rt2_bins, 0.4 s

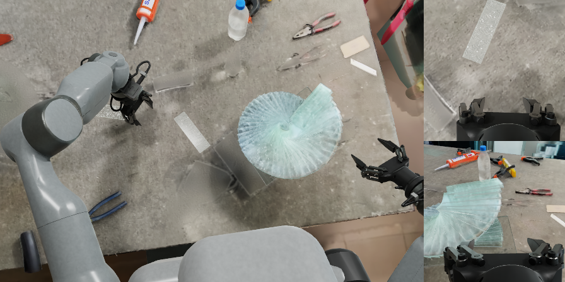R 297 -455 209, 74 31 -60, 38 -92 0, 89. L 528 154 50, -15 -19 -97, -77 63 0, 67. Camera 114 -1 1313, 23 -3 -97, -14 -99 0

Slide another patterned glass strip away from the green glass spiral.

0 128 128 128 128 128 128 0 115 92 129 127 128 103 62
